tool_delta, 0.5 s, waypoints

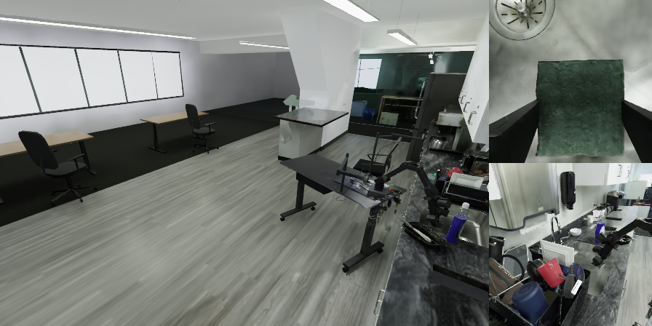R 1412 1084 1463, 27 94 -23, -75 5 -66, 65. Camera 1180, 0 38 92, 100 0 0

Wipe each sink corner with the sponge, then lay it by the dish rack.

R442299404512494470495
